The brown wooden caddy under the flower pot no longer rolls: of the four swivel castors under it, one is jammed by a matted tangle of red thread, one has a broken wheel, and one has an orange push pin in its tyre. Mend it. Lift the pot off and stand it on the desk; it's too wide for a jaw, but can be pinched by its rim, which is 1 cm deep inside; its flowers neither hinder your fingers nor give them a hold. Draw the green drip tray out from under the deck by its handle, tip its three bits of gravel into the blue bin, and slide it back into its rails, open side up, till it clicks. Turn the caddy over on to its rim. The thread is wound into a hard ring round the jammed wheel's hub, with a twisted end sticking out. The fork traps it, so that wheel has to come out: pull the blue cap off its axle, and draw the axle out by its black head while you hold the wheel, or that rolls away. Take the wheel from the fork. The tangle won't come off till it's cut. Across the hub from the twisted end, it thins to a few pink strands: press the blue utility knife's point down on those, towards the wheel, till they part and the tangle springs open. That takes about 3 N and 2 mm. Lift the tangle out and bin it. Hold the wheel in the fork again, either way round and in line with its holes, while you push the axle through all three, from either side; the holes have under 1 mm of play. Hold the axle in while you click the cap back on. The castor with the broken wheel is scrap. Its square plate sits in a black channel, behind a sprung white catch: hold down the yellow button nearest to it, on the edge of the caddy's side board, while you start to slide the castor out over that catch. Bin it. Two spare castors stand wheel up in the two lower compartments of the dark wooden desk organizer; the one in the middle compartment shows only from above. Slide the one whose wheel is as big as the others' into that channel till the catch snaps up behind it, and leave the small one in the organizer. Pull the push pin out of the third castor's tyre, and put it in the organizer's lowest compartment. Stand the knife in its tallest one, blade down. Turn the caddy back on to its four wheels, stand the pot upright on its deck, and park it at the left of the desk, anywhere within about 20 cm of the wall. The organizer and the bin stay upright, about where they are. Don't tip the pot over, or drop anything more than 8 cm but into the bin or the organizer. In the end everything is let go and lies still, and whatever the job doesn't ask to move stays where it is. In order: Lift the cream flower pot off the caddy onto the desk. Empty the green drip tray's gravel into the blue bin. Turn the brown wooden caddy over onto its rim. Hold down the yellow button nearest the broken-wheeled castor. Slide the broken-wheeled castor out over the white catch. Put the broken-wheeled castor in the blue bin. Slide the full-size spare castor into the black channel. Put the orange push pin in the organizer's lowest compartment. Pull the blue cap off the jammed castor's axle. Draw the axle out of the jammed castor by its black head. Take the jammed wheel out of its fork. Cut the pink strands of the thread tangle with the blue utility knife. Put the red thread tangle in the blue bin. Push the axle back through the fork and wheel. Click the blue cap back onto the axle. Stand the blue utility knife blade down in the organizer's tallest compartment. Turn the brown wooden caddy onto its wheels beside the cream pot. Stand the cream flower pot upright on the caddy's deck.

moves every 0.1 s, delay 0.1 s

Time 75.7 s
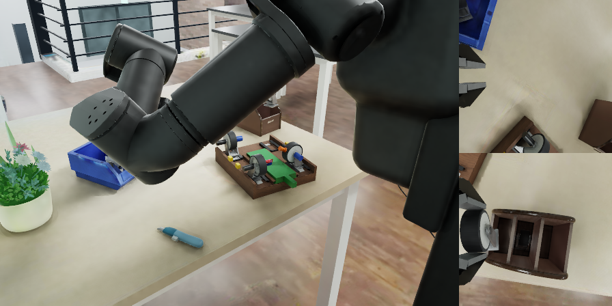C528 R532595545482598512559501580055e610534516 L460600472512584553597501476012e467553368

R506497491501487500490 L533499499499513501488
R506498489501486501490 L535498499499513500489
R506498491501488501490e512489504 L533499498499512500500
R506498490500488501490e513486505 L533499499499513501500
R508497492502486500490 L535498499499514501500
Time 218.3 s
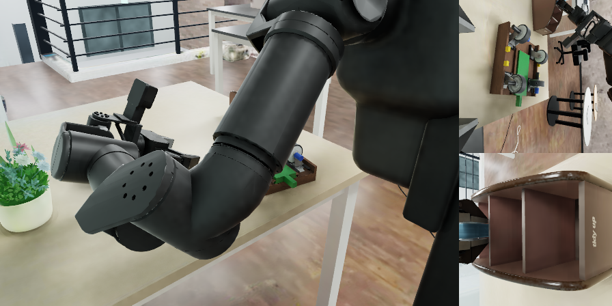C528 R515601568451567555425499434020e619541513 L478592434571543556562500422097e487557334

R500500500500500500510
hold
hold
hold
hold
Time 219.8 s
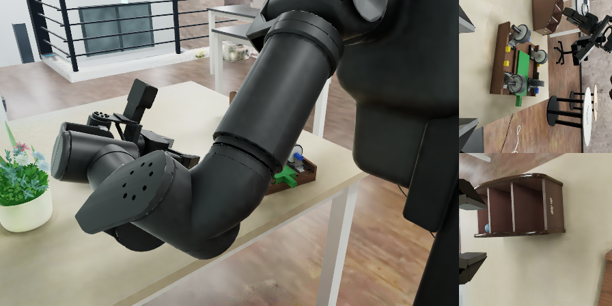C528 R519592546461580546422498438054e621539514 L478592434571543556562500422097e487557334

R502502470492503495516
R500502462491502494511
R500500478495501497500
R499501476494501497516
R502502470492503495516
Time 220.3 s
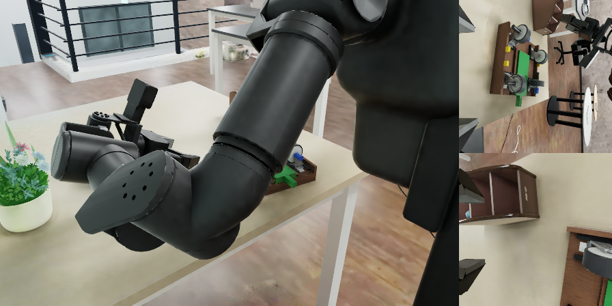C528 R520593533469587538419497441072e618541513 L478592434571543556562500422097e487557334

R500501462491503494512
R501501476495502496500
R500502476494501497512
R502503469492503495512
R501502462491503494509
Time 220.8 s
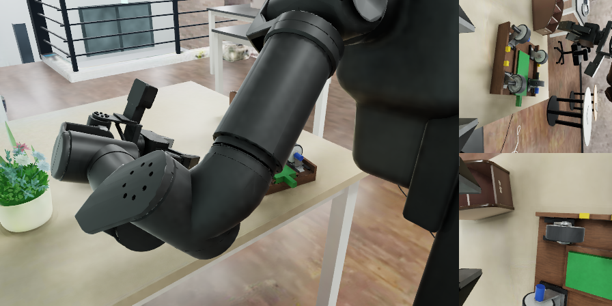C528 R521593517480594527416497447095e614544512 L478592434571543556562500422097e487557334

R501502475494501496500
R501502476494501496500
R502502470492503495500e492496502
R501502461491502494500e489494502
R501500478496501496500
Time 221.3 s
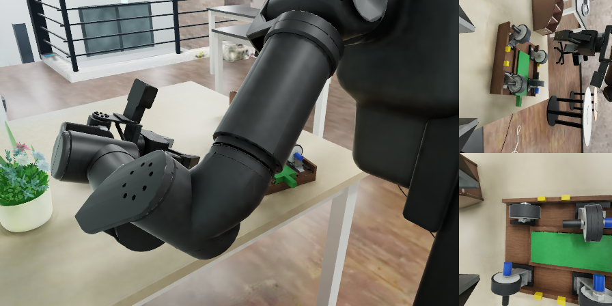C528 R521594502488598515413497450097e609546510 L478592434571543556562500422097e487557334

R501501477495501496500
R502501472493502495500
R501502468492502495500e490492503
R501502474494502496500e492486506
R502505488498501497500
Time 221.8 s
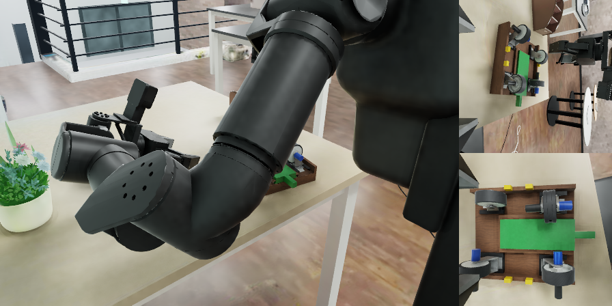C528 R522595488496600504412499453097e605545510 L478592434571543556562500422097e487557334

R501510492
R501512494498500499500
R501511496e498490505
R501509497499501499500e497486507
R502506501
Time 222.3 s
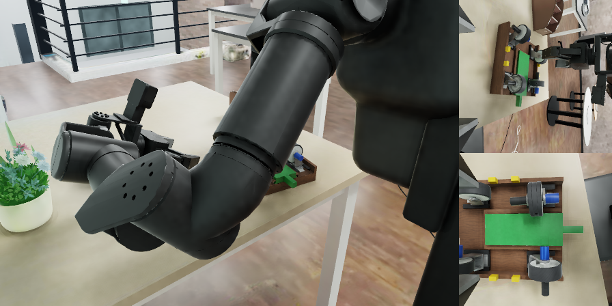C528 R522600484498600501411499454097e603543511 L478592434571543556562500422097e487557334

R502505499499500499500
R501505498
R501506499e497493503
R501506498500501499500e496490504
R501502502
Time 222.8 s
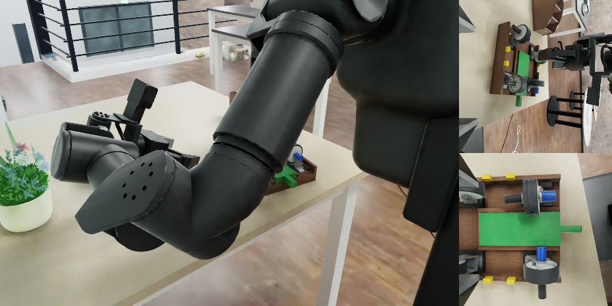C528 R522602483499600500411499454097e603540512 L478592434571543556562500422097e487557334

hold
hold
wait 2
R501510499
R502520497
R503532498
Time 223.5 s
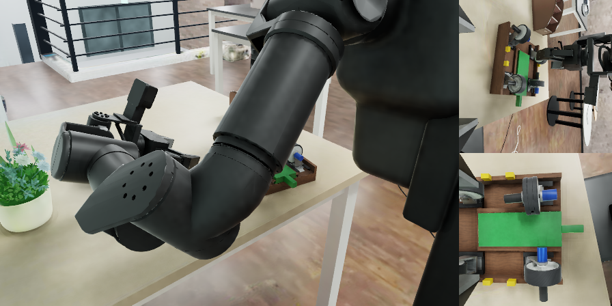C528 R522605483499600500411499455097e602539512 L478592434571543556562500422097e487557334

R502534499
R502532500
R502519500
R502516500
R500516501
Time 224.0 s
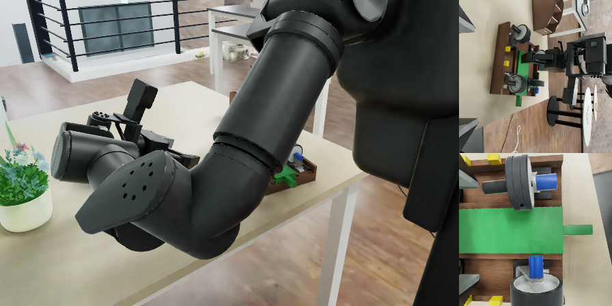C528 R523618482499600500411499455097e601544510 L478592434571543556562500422097e487557334

R501516500
R501513500
R501511500
R501509501
R501508501
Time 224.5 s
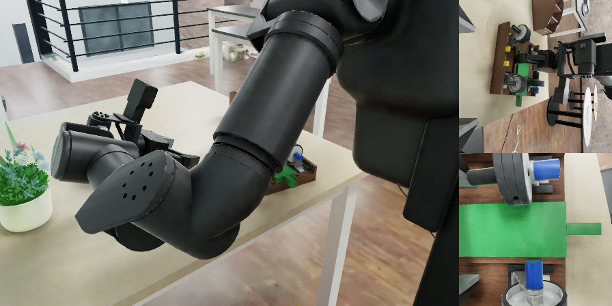C528 R523624482499600500411499455097e601546509 L478592434571543556562500422097e487557334

R501508501
R501508500
R500507500
R500504501
R501502501
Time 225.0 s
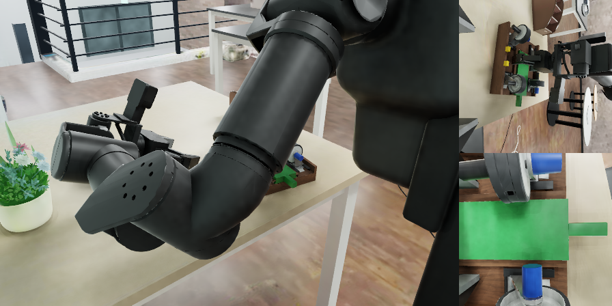C528 R523627482500600500411500455097e600547508 L478592434571543556562500422097e487557334

R501501501501500500460
R500501501501500500460
R501501500500500499460
R500501500500500500460
R500501500500500500460
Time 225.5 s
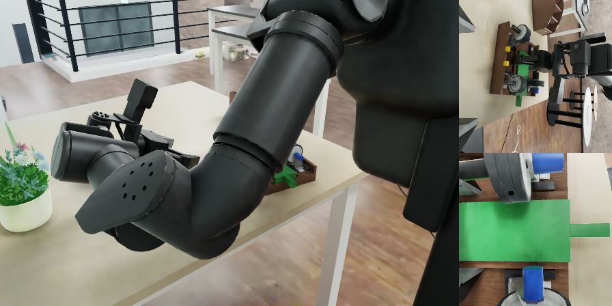C528 R523627482500600501411500455082e600547508 L478592434571543556562500422097e487557334

R500501500500500500460
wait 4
R500492500
R501484500
R499473500498501500490
R495465501497502502490
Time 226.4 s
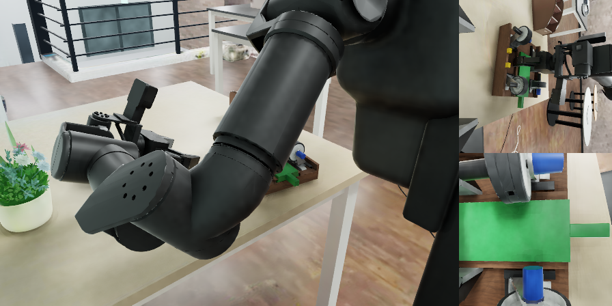C528 R524624482501600500411501455082e601546509 L478592434571543556562500422097e487557334

R493468501492505504490
R493475499487508504490
R493479500485509504490
R493480500485509505490
R493480501484510505490
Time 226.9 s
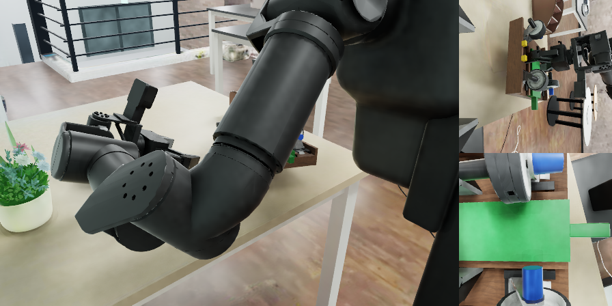C528 R522613480496598480407489466082e606544511 L478592434571543556562500422097e487557334

R494480501484510504490
R494480500484510504490
R493480500484510505490
R493480500484510505490
R494479500484510504490
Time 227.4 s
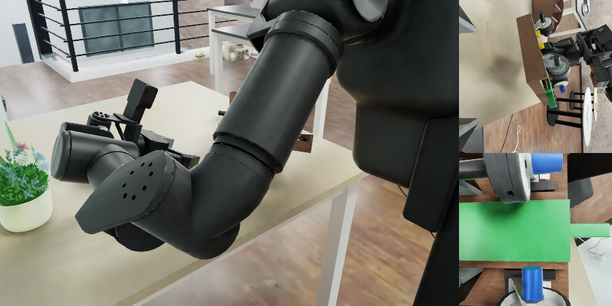C528 R519604479484588455404476488082e612545511 L478592434571543556562500422097e487557334

R494479499484509504490
R493479499484509505490
R494482499484510505490
R494483500484510505490
R495486500484509505490 L504500503503500496500
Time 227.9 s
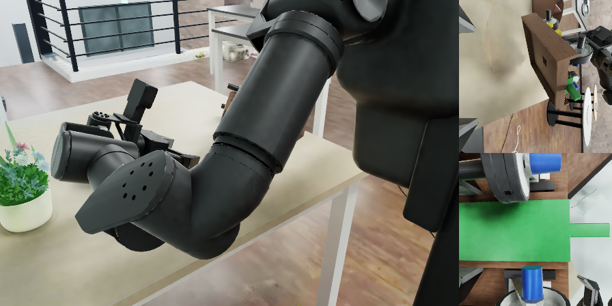C528 R517596477468568434406470514082e618548509 L478592434571543556562500422097e488558335

R495488500484509505490 L509499506506500492500
R495490499483509504490 L515500509509500488500
R495491499483509504490e509515489 L518499512511500486500e512517511
R495490499484510505490e509515488 L520499513511500485500e513518513
R494489498483510506490 L519499513511500485500
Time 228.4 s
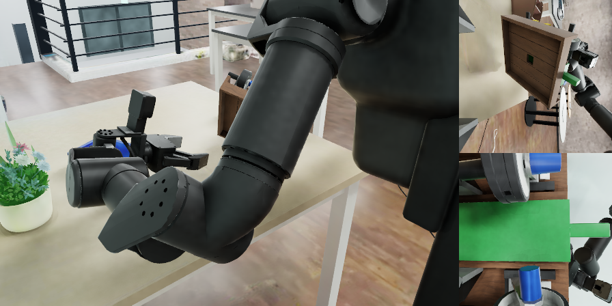C528 R515593477454548425411471536082e622553506 L483591438577521561562500422097e492564339

R495489499483509505490 L519499513512499485500
R495490500483509505490 L519499513512499485500
R494488498483509505490 L520499513510500486500
R494489498483509505490 L520498514509500488500e512512515
R494489499484509506490 L522496516507500491500e508508511
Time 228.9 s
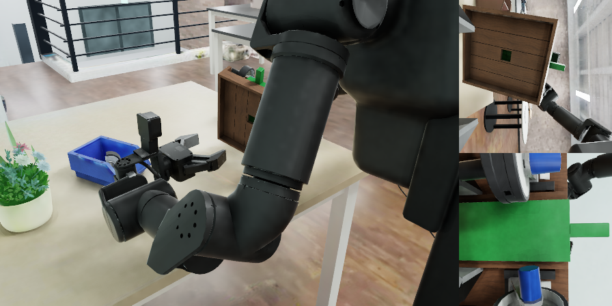C528 R512590476438519424422481559082e626560499 L494590445577487562563500422097e501574347

R495489499484510506490 L524496518505500494500
R496489499485509505490 L524495518503500497500
R496489499487507504490 L522495516
R496489500489506504490 L518495513
R497491501494503504490 L511497507
